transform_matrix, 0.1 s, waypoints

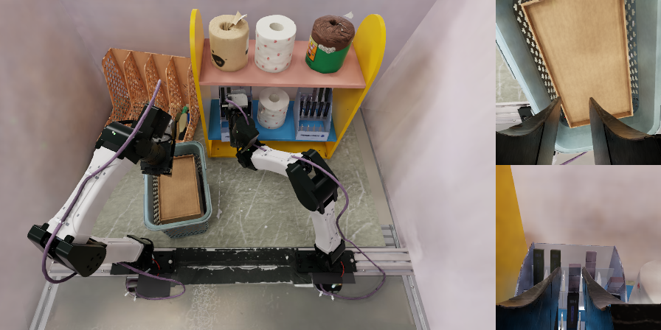R 502 5 272, 96 8 26, 7 -100 6, 22. L 214 213 247, 38 -5 -92, -8 -100 2, 30. Camera -178 -8 951, 51 -3 -86, -1 -100 3
right matrix: -0.259 0.069 0.963 0.502 0.037 -0.996 0.081 0.005 0.965 0.057 0.255 0.272; gripper: 0.022
left matrix: 0.920 -0.084 0.383 0.214 -0.071 -0.996 -0.049 0.213 0.385 0.018 -0.923 0.247; gripper: 0.030

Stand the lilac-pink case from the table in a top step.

right matrix: -0.249 0.073 0.966 0.481 0.047 -0.995 0.088 0.003 0.967 0.067 0.244 0.284; gripper: 0.019
left matrix: 0.922 -0.079 0.379 0.214 -0.068 -0.997 -0.042 0.213 0.381 0.013 -0.925 0.246
